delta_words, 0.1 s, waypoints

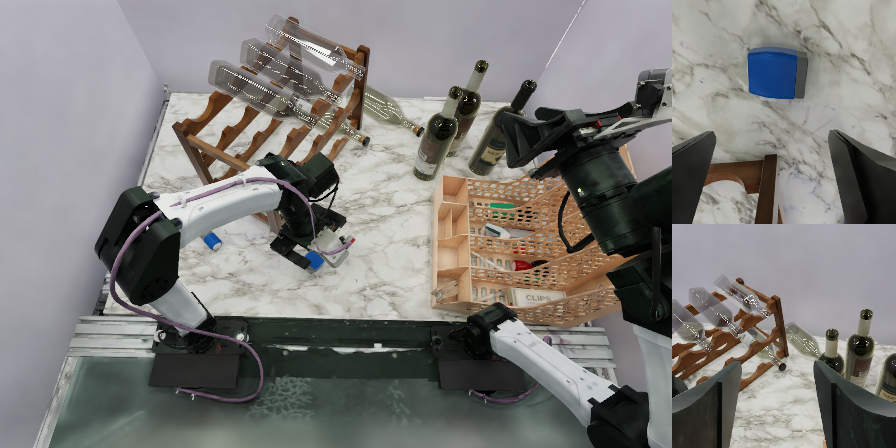R 255 344 343, -28 -13 95, 95 12 30, 55. L -54 753 345, 27 95 -17, -62 3 -79, 84. Camera 843, 2 88 47, 100 -2 0

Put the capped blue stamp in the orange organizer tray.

R right 1 tipaway 0 close 1 L left 5 down 9 near 3 tipnear 2 cw 1 tipleft 2
